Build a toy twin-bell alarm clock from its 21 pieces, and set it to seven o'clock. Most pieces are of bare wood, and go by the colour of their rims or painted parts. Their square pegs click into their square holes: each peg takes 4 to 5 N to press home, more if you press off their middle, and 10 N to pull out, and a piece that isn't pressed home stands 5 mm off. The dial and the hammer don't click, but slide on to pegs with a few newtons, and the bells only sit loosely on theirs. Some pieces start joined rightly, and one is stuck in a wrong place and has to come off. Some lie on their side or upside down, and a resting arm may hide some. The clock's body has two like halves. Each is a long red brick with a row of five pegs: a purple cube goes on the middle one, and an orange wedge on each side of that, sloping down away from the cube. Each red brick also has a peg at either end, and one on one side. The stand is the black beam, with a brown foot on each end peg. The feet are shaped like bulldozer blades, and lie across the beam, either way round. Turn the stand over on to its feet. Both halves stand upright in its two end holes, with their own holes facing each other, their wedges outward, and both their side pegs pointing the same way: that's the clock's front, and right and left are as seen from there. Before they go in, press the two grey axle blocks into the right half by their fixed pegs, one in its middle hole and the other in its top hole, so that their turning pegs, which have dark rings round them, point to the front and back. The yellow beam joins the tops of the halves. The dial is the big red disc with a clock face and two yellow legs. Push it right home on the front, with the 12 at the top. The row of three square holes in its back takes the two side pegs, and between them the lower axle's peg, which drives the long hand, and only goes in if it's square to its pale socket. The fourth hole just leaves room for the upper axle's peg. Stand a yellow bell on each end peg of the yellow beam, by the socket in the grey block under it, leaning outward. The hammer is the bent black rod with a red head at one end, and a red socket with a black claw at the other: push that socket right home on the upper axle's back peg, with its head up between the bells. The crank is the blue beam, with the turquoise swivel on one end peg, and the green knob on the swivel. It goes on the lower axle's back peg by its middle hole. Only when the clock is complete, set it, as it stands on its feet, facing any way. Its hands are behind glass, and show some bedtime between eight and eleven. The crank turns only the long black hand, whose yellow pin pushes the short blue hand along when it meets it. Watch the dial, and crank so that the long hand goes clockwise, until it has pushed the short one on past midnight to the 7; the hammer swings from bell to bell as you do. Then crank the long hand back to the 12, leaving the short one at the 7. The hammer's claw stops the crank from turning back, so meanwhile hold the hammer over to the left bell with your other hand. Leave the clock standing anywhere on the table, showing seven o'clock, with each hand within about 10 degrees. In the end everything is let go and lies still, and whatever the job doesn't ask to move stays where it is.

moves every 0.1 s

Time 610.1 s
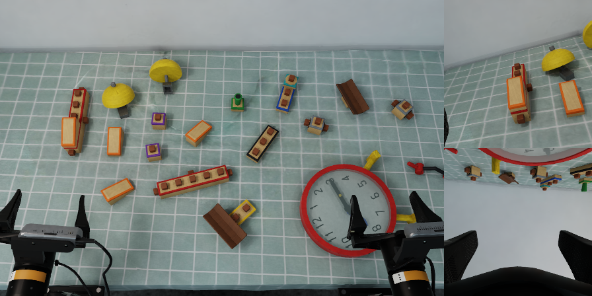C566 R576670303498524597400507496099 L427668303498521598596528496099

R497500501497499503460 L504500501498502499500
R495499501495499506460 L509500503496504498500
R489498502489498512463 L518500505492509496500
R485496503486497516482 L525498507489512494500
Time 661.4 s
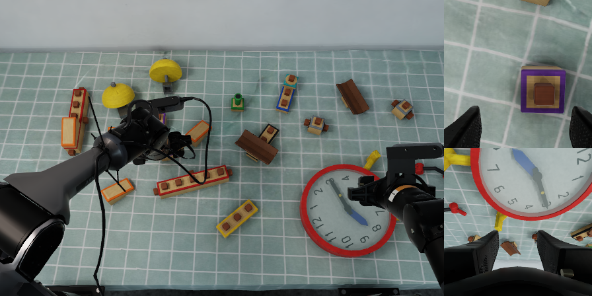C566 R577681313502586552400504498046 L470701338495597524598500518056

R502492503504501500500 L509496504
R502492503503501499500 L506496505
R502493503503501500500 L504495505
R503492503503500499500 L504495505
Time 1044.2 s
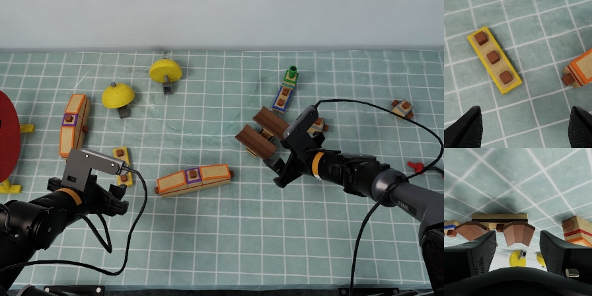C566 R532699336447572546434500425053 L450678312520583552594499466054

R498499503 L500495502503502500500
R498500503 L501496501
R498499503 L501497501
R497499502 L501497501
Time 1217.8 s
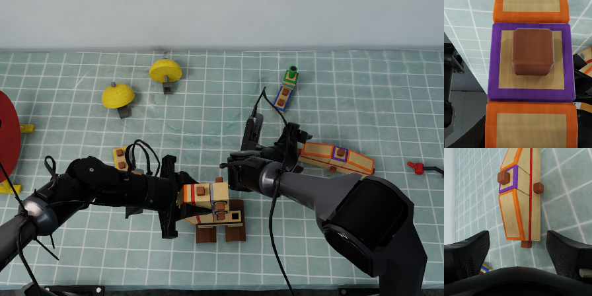C566 R549701337562566542481564426069 L497675301578562504495501600031

L499492498502502501490
L500493498502502501490
L500494498
L501494499
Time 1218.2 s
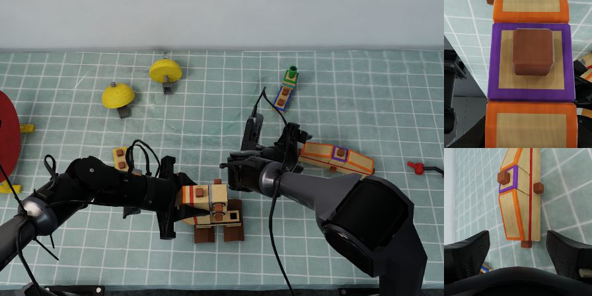C566 R549701337562566542481564426069 L496676301577564503496500600031

L502493500
L503493500
L503492500
L503492500
L503492500
L503492500
L503492500
L503492500
L503492500
L503492500
L503493499
L502493500
L502493500
L502493500
L502493500
L502493500
L502493500
L502494500
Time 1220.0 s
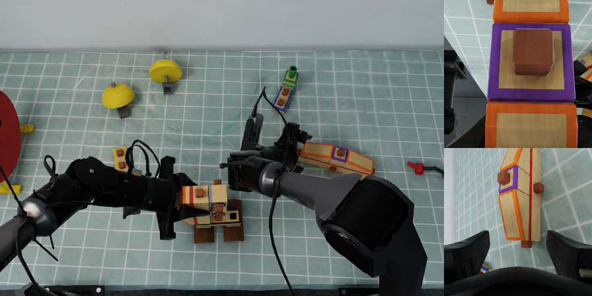C566 R549701337562566542481564426069 L496676301577564503496500600031

L502494500
L502496500
L502496500
L502497500
L501497500
L501497500
L501497500
L501497500
L502497500
L503497500
L503497500
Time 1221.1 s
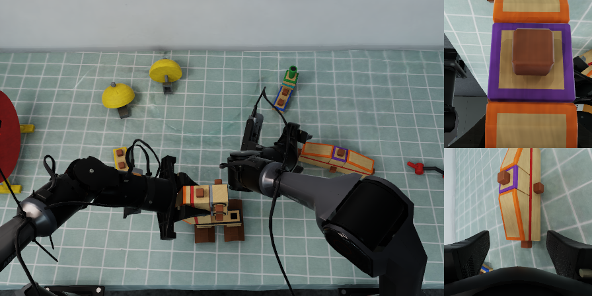C566 R549701337562566542481564426069 L496675300577564503497499600031

L502497500
L501498501
L501498501
L501498501
L501498501
L501498501
L501498501
L501498501
L501498501
L501498501
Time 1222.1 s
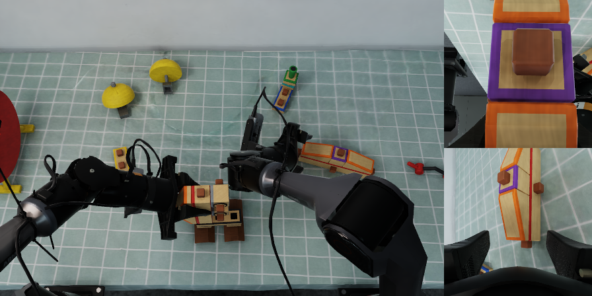C566 R549701337562566542481564426069 L496675300577563503497499600031

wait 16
L499501500
L498502500
L498502500
L498502500
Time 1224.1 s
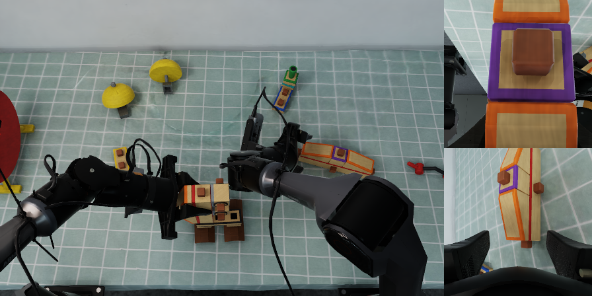C566 R549701337562566542481564426069 L497674300578563503496499600031

L499502499
L499502499
L499502499
L499502499
L499502499
L499502499
L499502499
L499502499
L499502499
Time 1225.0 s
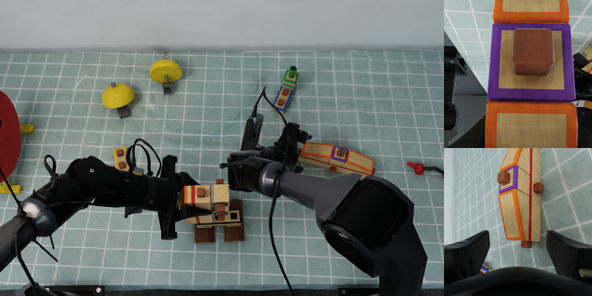C566 R549701337562566542481564426069 L497675300578563503497499600031

hold
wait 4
L500501499
hold
L500502500
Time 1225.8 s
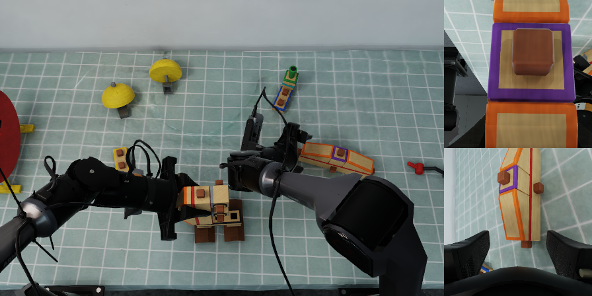C566 R549701337562566542481564426069 L496675300577563503497499600031

L500502500
L500502500
L500503501
L500504501
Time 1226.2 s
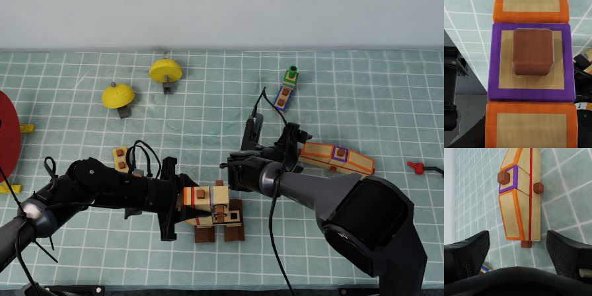C566 R549701337562566542481564426069 L496675300578563503497499600031

L500506501
L500507501
L499507501
L499507501
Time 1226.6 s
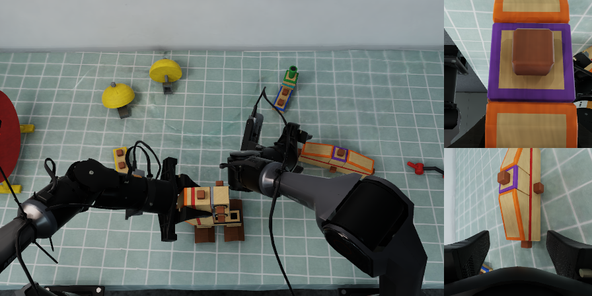C566 R549701337562566542481564426069 L497675300579562503497498600031

L499507501
L499507501
L498507502
L498507501
L499507501
L499507501
L498507501
L498507501
L498507501
L498507501
L498507501
L498507501
L499507501
L499506501
L499506501
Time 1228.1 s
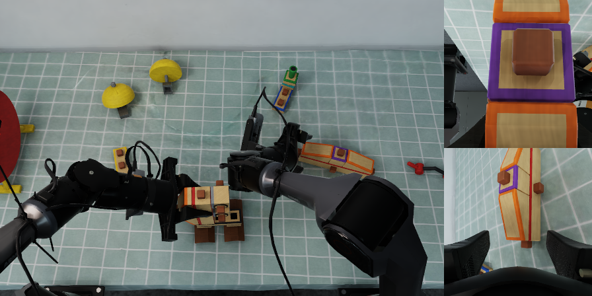C566 R549701337562566542481564426069 L497675300579561504497498600031

L498506500
L498506500
L499506500
L499506501
L498506501
L498506500
L499506500
L498506501
L496506501
L494505502499499503490
L495506503499499504490
L496505502499500503490
L496505502500500503490
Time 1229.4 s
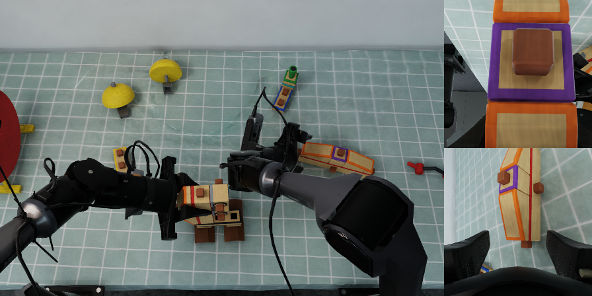C566 R549701337562566542481564426069 L496675300579562504495499600031

L496505502
L495505502
L494505501
L494505500
L495505499500501503490
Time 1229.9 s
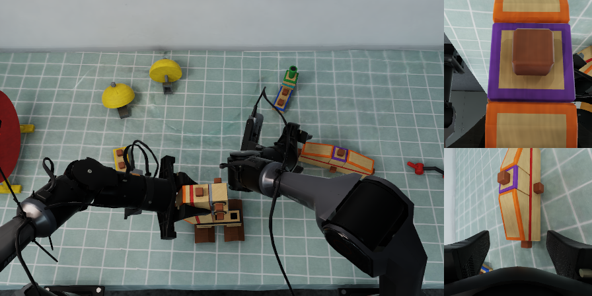C566 R549701337562566542481564426069 L496675301579562504495500600031

L495505498500501503490
L496505497500501503490
L497505497500501503490
L497505496500501503490
L498505497500501503490
L499505497500501503490
L499505499500501503490
L500505499
L499505500
L499505501
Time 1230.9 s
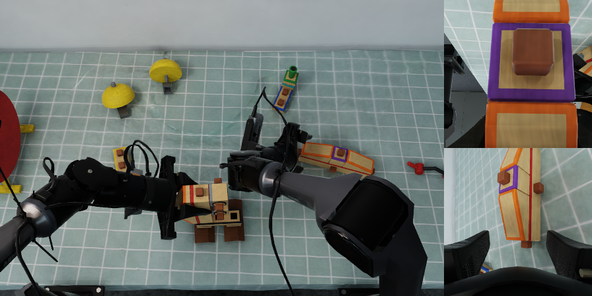C566 R549701337562566542481564426069 L496675301578562504495499600031

L498505502
L497505503
L496505502
L495505501
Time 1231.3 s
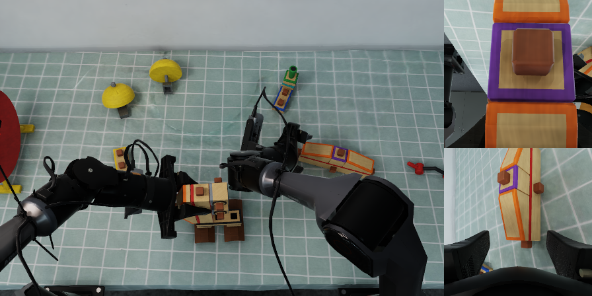C566 R549701337562566542481564426069 L496675301578562504495500600031

L494505500
L494505499
L495505497
L495505496
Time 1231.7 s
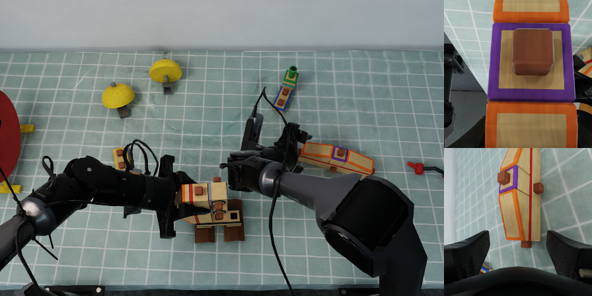C566 R549701337562566542481564426069 L496675301578562504495500600031

L497505496
L498505496
L498505497
L498505499
L498505498
L498505498
L498505498
L498505498
L498505498
L498504498
L498505498
L498504498
L498504498
L498504498
L498504498
L498504498
L498504498
L499500499500500501490
L500495500500500500490
L500494499
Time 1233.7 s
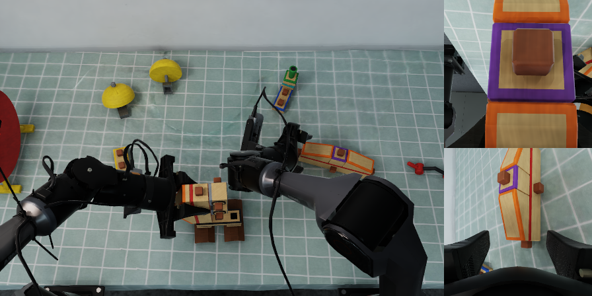C566 R549701337562566542481564426069 L496675301578562504495500600031

L499492499502501501490
L500493499
L501494500
L503492501
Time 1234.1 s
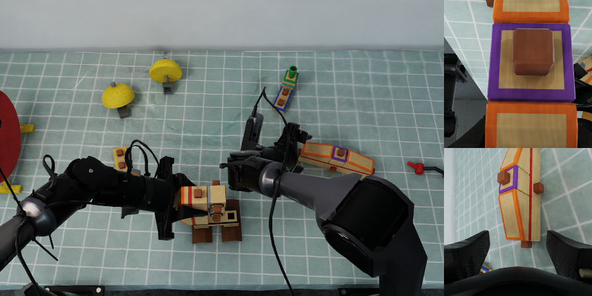C566 R549701337562566542481564426069 L495677300576565503496500600031

L503492501501500497490
L503492501501499497490
L503492501501499497490
L503491501
L503491501
L503491501
L503491501
L503491501
L503492501
L502493501
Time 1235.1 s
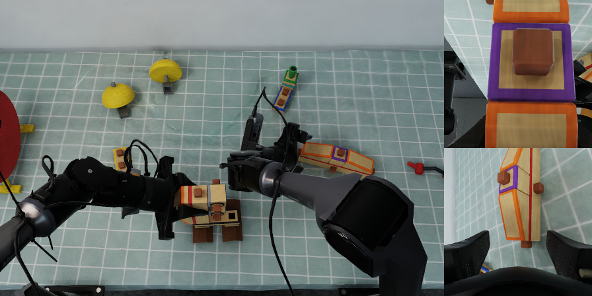C566 R549701337562566542481564426069 L495676301577564504496499600031

L502495501
L501496500
L501496500
L501496501
L501497501
L501497500
L501497500
L501497500
L501497500
L501497500
L501497500
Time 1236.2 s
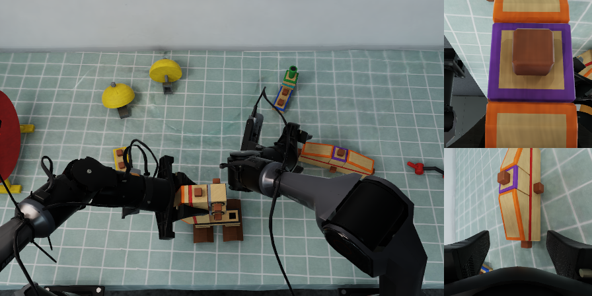C566 R549701337562566542481564426069 L495675301577564504495499600031

L501498500
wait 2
L501500500
L501501499
L501502499
L501503499
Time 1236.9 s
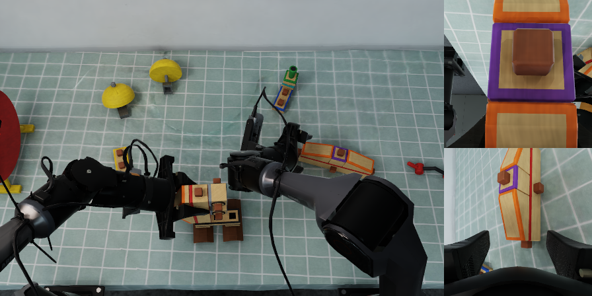C566 R549701337562566542481564426069 L496675301578563504495499600031

L500503499
L500504499
L500505499
L500505500
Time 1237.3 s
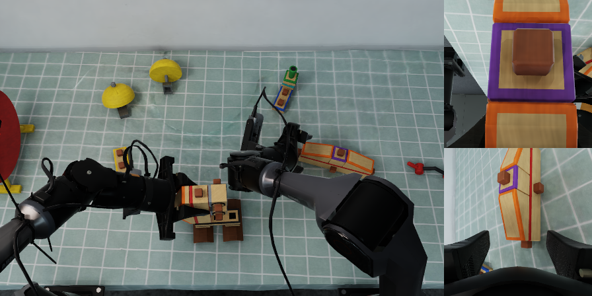C566 R549701337562566542481564426069 L496675301578563505495498600031

L500506500
L500508500
L500508499
L499507499
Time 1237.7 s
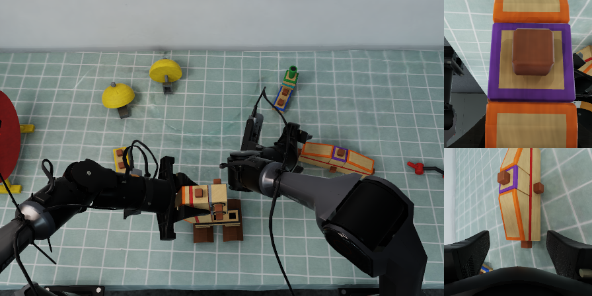C566 R549701337562566542481564426069 L496675301578562505495497600031

L499507499
L499507499
L499507499
L499508499
L499508499
L499507499
L499507499
L499507499
L499507499
L499507499
L499507499
L499507499
L499506499
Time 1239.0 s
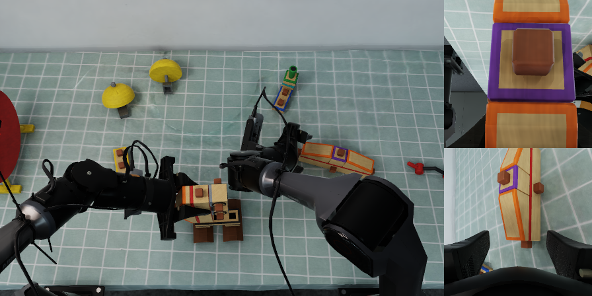C566 R549701337562566542481564426069 L496675301579562505495498600031

L498506499
L498506499
L496506499498501503490
L494506499498501503490
L495506500498501503490
L496506500498501503490
L496506500498501503490
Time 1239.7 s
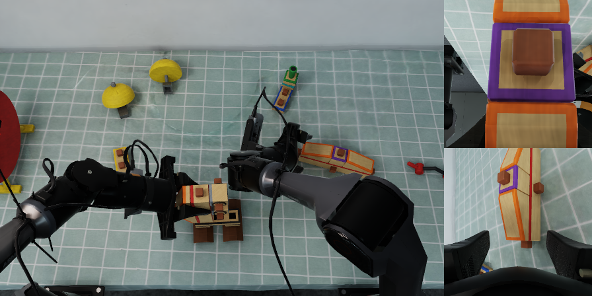C566 R549701337562566542481564426069 L496675301578562505495498600031

L495506500498501503490
L494506500499501503490
L493506499
L493506498
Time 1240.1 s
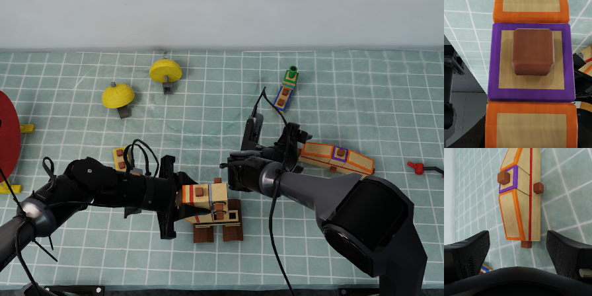C566 R549701337562566542481564426069 L496675301578562504495499600031

L493506498
L494506497
L494506496
L495506495
L496506495
L496506496
L497506497
L498506497
L498506498
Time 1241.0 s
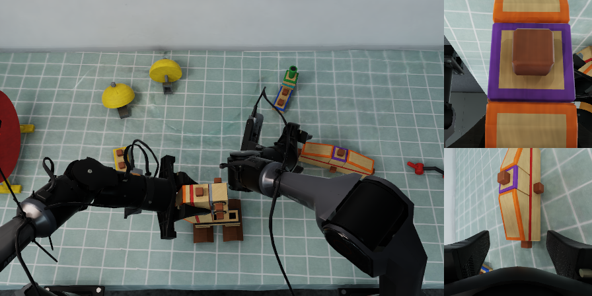C566 R549701337562566542481564426069 L496675301578562505495499600031

L497506499
L497506501
L496506501
L495506502
L494506501
L493506500
L492506499
L492506498
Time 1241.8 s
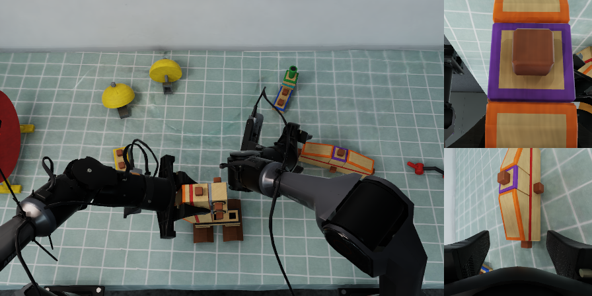C566 R549701337562566542481564426069 L496675301578562504495499600031

L493506497
L494506495
L495506495
L496506495
L496506497
L496506498
L496506498
L496506498
L496506498
L496506498
L496506498
L496506498
L496506498
L496506498
L496503498
L497500499500501502490
L497498499
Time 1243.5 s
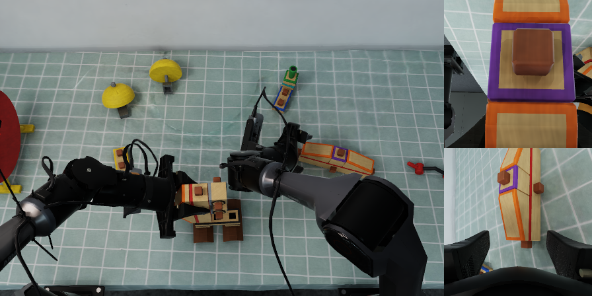C566 R549701337562566542481564426069 L496675301578562504495500600031

L497496499501501501490
L497496499
L497497499
L497497498
L498497498
L498497498
L498497498
L498497499
L497497499
L497497499
L498497498
L498497498
L498497498
L498497499
L498497499
L497497499
L497497499
L498497498
L498497498
L498497498
L498497499
L498497499
L497497499
L497497499
L498497498
L498497498
L498497498
L498497499
L498497499
L498497499
L498497499
